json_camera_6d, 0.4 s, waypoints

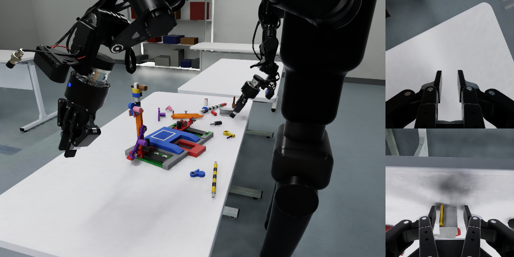R 189 -69 1306, -49 74 46, -25 39 -89, 46. L -262 42 587, -42 85 33, -67 -53 52, 23. Camera 470, 0 -92 -40
{"right": {"position": [0.189, -0.069, 1.306], "rotation": [0.838, 0.546, 0.008, -0.246, 0.391, -0.887], "gripper": 0.046}, "left": {"position": [-0.262, 0.042, 0.587], "rotation": [-0.614, -0.001, -0.790, -0.668, -0.533, 0.520], "gripper": 0.023}}

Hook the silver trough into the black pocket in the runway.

{"right": {"position": [0.188, -0.083, 1.300], "rotation": [0.836, 0.549, 0.008, -0.246, 0.389, -0.888], "gripper": 0.047}, "left": {"position": [-0.262, 0.042, 0.587], "rotation": [-0.614, -0.001, -0.790, -0.668, -0.532, 0.520], "gripper": 0.023}}
